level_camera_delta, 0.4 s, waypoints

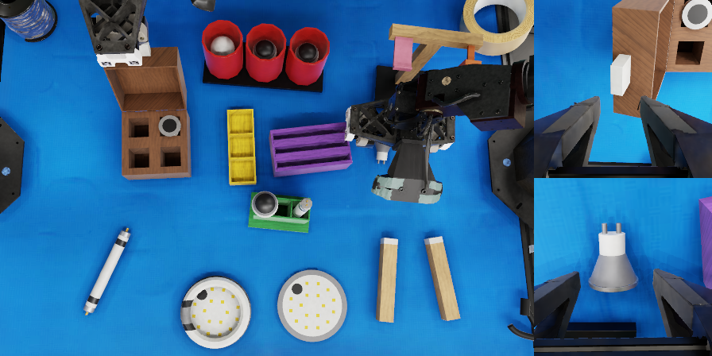R 216 735 193, -1 100 -1, -100 -1 8, 50. L -150 570 290, -1 100 -1, 6 -1 -100, 26. Camera 757, 4 98 17, 100 -4 0

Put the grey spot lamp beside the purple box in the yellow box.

R501502500500500499482 L500500500500500500499
